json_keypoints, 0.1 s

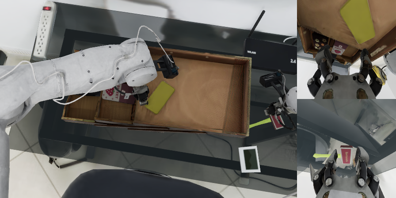R 480 -431 15, 5 3 -100, 45 -89 -1, 56. L 437 63 161, 0 0 -100, -88 -48 0, 87. Camera 191 -9 1068, 24 4 -97, 16 -99 0
{"right": {"points": [473.9, -435.2, 135.2, 462.4, -397.4, 15.7, 496.8, -465.2, 15.1]}, "left": {"points": [436.6, 62.6, 280.9, 389.8, 37.2, 160.8, 483.7, 88.2, 161.0]}}

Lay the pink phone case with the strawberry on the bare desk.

{"right": {"points": [473.0, -435.3, 132.2, 470.7, -416.3, 12.4, 486.6, -448.4, 12.3]}, "left": {"points": [439.6, 108.5, 275.8, 387.4, 94.5, 155.8, 492.0, 122.5, 155.9]}}
